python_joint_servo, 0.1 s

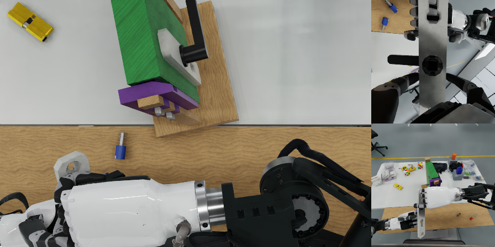R joints 60 -30 15 101 -135 -33 26, 238 70 331, 11 75 -65, -51 61 61, 37, tips -3 107 205, -4 164 212, -13 120 143, -34 125 144, -52 130 146. L joints -28 54 1 -105 0 -38 -18, 202 81 287, 2 -72 69, 49 -60 -64, 51, tips 11 100 207, 12 170 214, 20 119 144, 41 125 145, 59 131 146. Camera 317 -162 859, 6 22 -97, 12 -97 -21
right.servo_j([1.040, -0.516, 0.267, 1.770, -2.358, -0.580, 0.451])
right.gripper.move(0.037)
right.move_thumb(-0.003, 0.107, 0.205)
right.move_index(-0.004, 0.164, 0.212)
right.move_middle(-0.013, 0.120, 0.143)
right.move_ring(-0.034, 0.125, 0.144)
right.move_little(-0.052, 0.130, 0.146)
left.servo_j([-0.486, 0.937, 0.011, -1.827, -0.006, -0.663, -0.319])
left.gripper.move(0.051)
left.move_thumb(0.011, 0.100, 0.207)
left.move_index(0.012, 0.170, 0.214)
left.move_middle(0.020, 0.119, 0.144)
left.move_ring(0.041, 0.125, 0.145)
left.move_little(0.059, 0.131, 0.146)

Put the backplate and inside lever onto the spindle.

right.gripper.move(0.000)
left.servo_j([-0.494, 0.934, 0.009, -1.863, -0.016, -0.632, -0.316])
left.gripper.move(0.040)
left.move_thumb(0.011, 0.101, 0.207)
